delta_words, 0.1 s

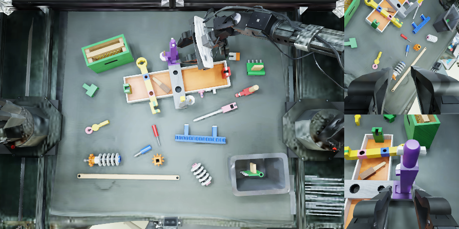R 12 648 237, -69 71 -12, -18 -1 98, 32. L -302 398 30, 64 77 0, 60 -49 -63, 26. Camera 717, 0 100 7, 100 0 0

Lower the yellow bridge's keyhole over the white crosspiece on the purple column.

R right 21 up 24 away 2 tipaway 0 close 1 L right 16 up 2 away 13 tipnear 4 ccw 3 tipleft 3 open 1
